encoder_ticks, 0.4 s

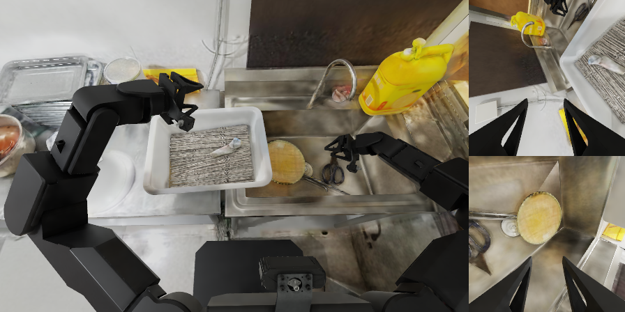R joints -84 57 112 -74 33 4 -48, 503 -313 10, 19 63 -75, 22 71 66, 49. L joints 88 -52 -52 97 6 -65 4, 495 185 341, 54 -69 -48, -36 33 -87, 60. Camera 128 90 750, 43 -1 -90, -1 -100 1
1094,2695,3326,1207,2429,2098,1506,49,3050,1459,1453,3147,2113,1305,2095,60

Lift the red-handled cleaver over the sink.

1094,2695,3326,1207,2429,2098,1506,50,3124,1314,1220,2958,2220,1297,1923,60
